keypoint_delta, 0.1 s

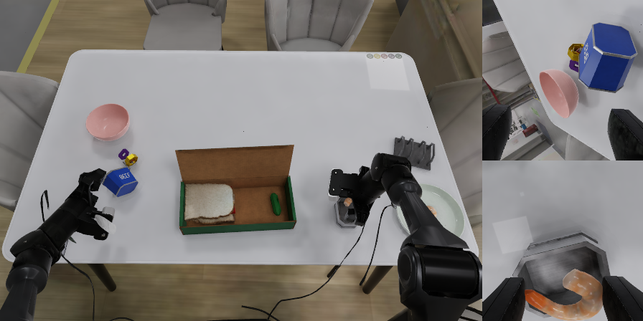R 295 828 331, -9 100 2, 25 0 97, 52. L -345 738 341, 14 52 84, -44 80 -42, 67. Camera 896, 1 87 49, 100 -1 0

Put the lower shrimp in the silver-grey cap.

R500506500502500506498499497 L500500500498503498502496502
